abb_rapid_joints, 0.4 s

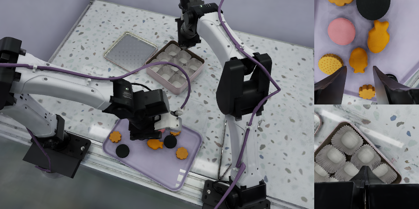R joints 33 137 127 -48 7 8, 478 -4 104, 51 20 -84, 38 -93 0, 0. L joints -65 90 51 -33 3 9, 115 40 44, 8 -30 -95, -96 -27 0, 47. Camera -94 -78 718, 43 14 -89, 31 -95 0
T_ROB_R: MoveAbsJ [33.0,136.6,127.3,-47.8,7.1,8.2], vmax, fine, tool0;
T_ROB_R: g_MoveTo 0.0;
T_ROB_L: MoveAbsJ [-65.2,90.0,50.6,-33.1,2.7,8.6], vmax, fine, tool0;
T_ROB_L: g_MoveTo 46.6;

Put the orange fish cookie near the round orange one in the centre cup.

T_ROB_R: MoveAbsJ [32.9,136.8,126.8,-47.7,7.1,8.2], vmax, fine, tool0;
T_ROB_L: MoveAbsJ [-64.6,93.3,45.8,-24.2,2.2,7.8], vmax, fine, tool0;
T_ROB_L: g_MoveTo 46.0;
